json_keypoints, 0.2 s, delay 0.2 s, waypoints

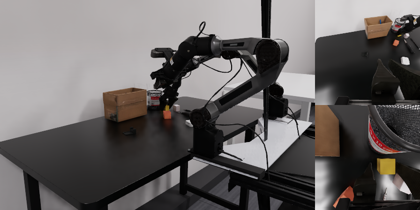R 485 -66 23, 37 3 -93, 10 -99 0, 62. L 221 270 217, 73 -17 -66, -22 -97 0, 24. Camera -480 1046 392, 66 -72 -24, -73 -68 1
{"right": {"points": [441.3, -69.8, 134.8, 480.9, -24.6, 23.1, 489.5, -106.6, 23.4]}, "left": {"points": [133.3, 289.8, 296.2, 216.0, 248.3, 216.6, 225.8, 291.1, 216.5]}}

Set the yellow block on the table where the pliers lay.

{"right": {"points": [443.6, -72.7, 132.7, 484.9, -26.9, 22.0, 493.6, -108.4, 21.8]}, "left": {"points": [133.4, 289.7, 296.8, 215.5, 247.9, 216.9, 225.5, 291.2, 216.8]}}
